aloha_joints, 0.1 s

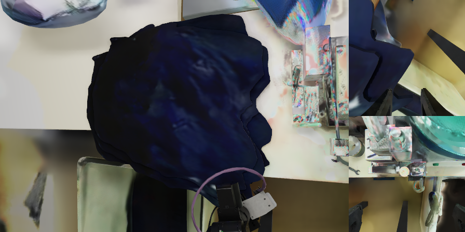R joints -12 74 91 -79 -7 -11, 271 -279 316, 48 1 -88, 0 -100 -1, 90. L joints 12 85 48 -54 1 67, 225 285 71, 1 -1 -100, -82 -57 0, 27. Camera 440 191 875, 7 38 -92, 2 -93 -38
[0.204, 1.480, 0.846, -0.937, 0.013, 1.167, 0.30, -0.218, 1.285, 1.581, -1.387, -0.114, -0.185, 1.00]

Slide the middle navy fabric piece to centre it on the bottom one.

[0.202, 1.470, 0.842, -0.945, 0.002, 1.165, 0.31, -0.218, 1.285, 1.581, -1.387, -0.114, -0.185, 1.00]
